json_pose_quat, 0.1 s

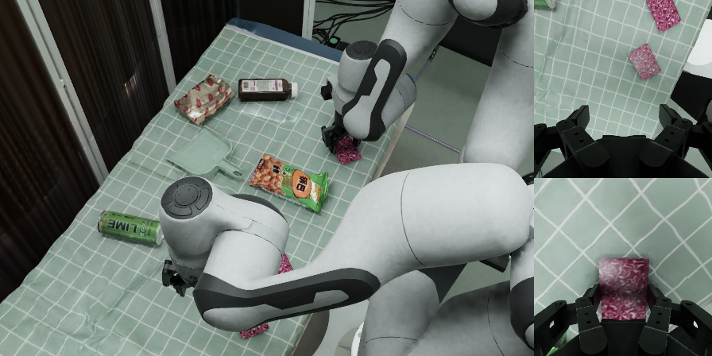R 323 -291 21, 0 0 -100, -62 -78 0, 55. L 334 287 224, 0 0 -100, -92 -39 0, 85. Camera 40 574 1183, 29 -48 -83, -86 -51 0
{"right": {"position": [0.323, -0.291, 0.021], "rotation": [0.000, 0.944, -0.331, 0.000], "gripper": 0.055}, "left": {"position": [0.334, 0.287, 0.224], "rotation": [0.001, 0.835, -0.550, 0.001], "gripper": 0.085}}

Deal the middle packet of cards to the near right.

{"right": {"position": [0.327, -0.296, 0.016], "rotation": [0.000, 0.946, -0.324, 0.000], "gripper": 0.045}}
